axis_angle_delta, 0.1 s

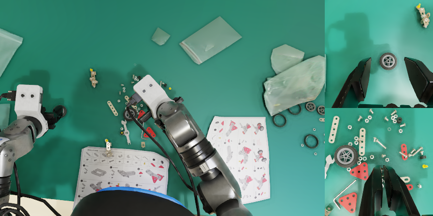R 315 54 26, 36 43 -83, 78 -63 1, 4. L 260 301 58, 63 7 -78, 11 -99 0, 49. Camera 107 -7 723, 28 4 -96, 15 -99 0

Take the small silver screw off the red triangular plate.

right position: 0.2 -0.1 -1.2; rotation: 0.93 0.34 0.12 1.2; gripper: 0.0
left position: 0.0 0.0 0.0; rotation: 0.07 0.99 0.12 0.1
